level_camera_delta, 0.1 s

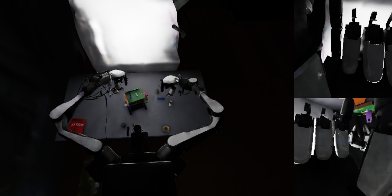R 144 1039 616, -60 61 -52, 61 -7 -79, 39, tips 38 107 72, 42 42 78, 24 76 9, 40 74 -4, 55 73 -17. L -154 996 641, 71 60 -37, 40 9 91, 35, tips 32 -101 73, 32 -41 76, 19 -71 12, 33 -72 -1, 47 -71 -13. Camera 1194, 1 88 48, 100 -1 0

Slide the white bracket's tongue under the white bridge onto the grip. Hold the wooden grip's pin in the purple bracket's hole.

R517518503502495498506t500499500i500501500m500500500l500500500 L494505504500492500506t500501500i500499500
